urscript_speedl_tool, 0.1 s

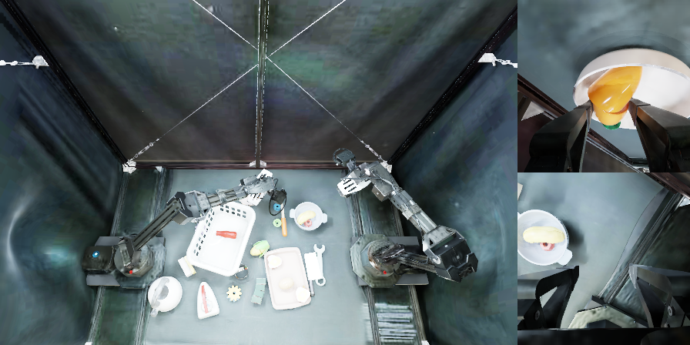R 360 1045 457, -7 99 13, 86 -1 51, 54. L -6 1212 535, -26 92 30, -43 17 -89, 32. Camera 1247, 2 89 45, 100 -2 0

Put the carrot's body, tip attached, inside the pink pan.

speedl(in_tool([0.000, 0.000, 0.000, 0.00, 0.00, 0.00]), a=5) # right
rq_move(26) # right
speedl(in_tool([0.000, 0.000, 0.000, 0.00, 0.00, 0.00]), a=5) # left
rq_move(255) # left
